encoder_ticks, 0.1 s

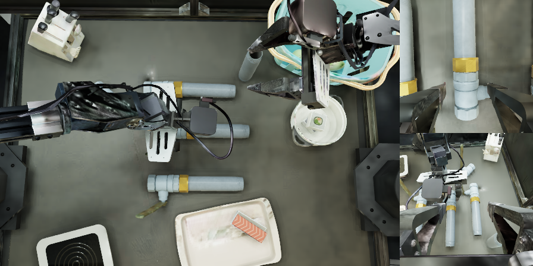R joints -42 -16 28 47 44 -64, 192 -100 261, 2 80 -60, 100 -5 -3, 58. L joints 17 16 17 -6 41 26, 128 35 50, 1 -30 -95, -100 3 -2, 52. Camera 15 -5 734, 15 -2 -99, 1 -100 2
1565,1871,2365,2586,2545,1317,58,2239,2231,2241,1982,2513,2340,52

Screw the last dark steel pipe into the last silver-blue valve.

1575,1891,2287,2445,2609,1400,59,2249,2184,2209,1977,2595,2379,52
